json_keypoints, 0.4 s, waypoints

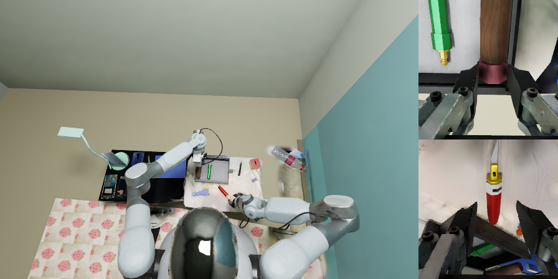R 306 -123 73, 29 28 -91, -68 73 1, 39. L 536 80 65, 0 -1 -100, 4 100 -1, 26. Camera 73 -12 1376, 43 3 -90, 5 -100 -1
{"right": {"points": [271.2, -156.8, 182.7, 326.6, -144.6, 72.9, 286.2, -101.4, 73.2]}, "left": {"points": [536.0, 80.9, 184.9, 537.2, 102.8, 64.7, 535.5, 56.5, 65.1]}}

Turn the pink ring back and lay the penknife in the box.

{"right": {"points": [270.3, -156.1, 183.4, 325.8, -144.1, 73.6, 285.0, -100.6, 73.9]}, "left": {"points": [535.8, 82.0, 148.9, 536.6, 91.6, 28.9, 535.9, 71.6, 28.9]}}
